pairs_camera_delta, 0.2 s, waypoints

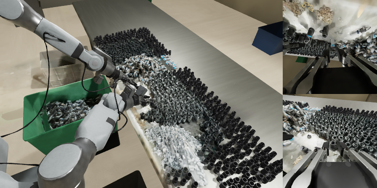R 51 26 952, 59 -2 81, 70 51 -50, 27. L -39 -62 1012, 64 29 71, -54 -49 69, 20. Camera 765, 0 -70 -72

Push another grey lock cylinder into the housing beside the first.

R: position x=+0 y=+0 z=+0 rotation rx=+0.0 ry=-0.1 rz=+0.0 grip=-1 | L: position x=+3 y=+6 z=-15 rotation rx=+3.5 ry=+1.7 rz=+3.1 grip=-20
